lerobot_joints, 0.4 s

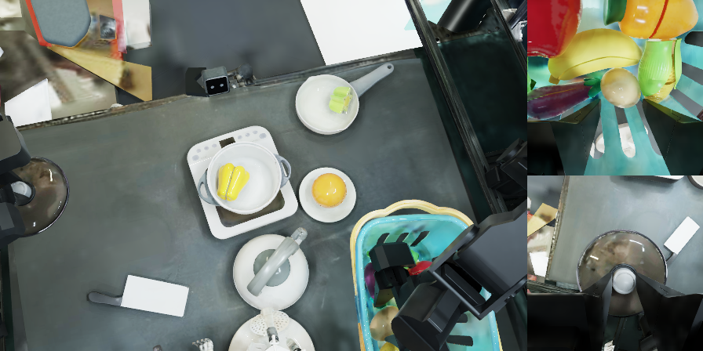R joints 36 69 69 -80 7 33, -139 -299 188, -4 22 -98, 97 22 1, 23. L joints 41 91 51 -29 0 -145, 164 161 47, 19 -32 -93, 97 -7 22, 48. Camera 119 -29 781, -30 9 -95, 27 96 1
{"right_j1.pos": 36.0, "right_j2.pos": 68.9, "right_j3.pos": 69.4, "right_j4.pos": -80.1, "right_j5.pos": 7.3, "right_j6.pos": 32.7, "right_grip.pos": 27, "left_j1.pos": 40.9, "left_j2.pos": 90.8, "left_j3.pos": 51.5, "left_j4.pos": -28.7, "left_j5.pos": -0.3, "left_j6.pos": -145.3, "left_grip.pos": 56}

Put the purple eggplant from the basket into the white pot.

{"right_j1.pos": 36.0, "right_j2.pos": 68.9, "right_j3.pos": 69.4, "right_j4.pos": -80.1, "right_j5.pos": 7.3, "right_j6.pos": 32.7, "right_grip.pos": 19, "left_j1.pos": 41.2, "left_j2.pos": 91.3, "left_j3.pos": 51.1, "left_j4.pos": -27.8, "left_j5.pos": -0.2, "left_j6.pos": -144.9, "left_grip.pos": 58}
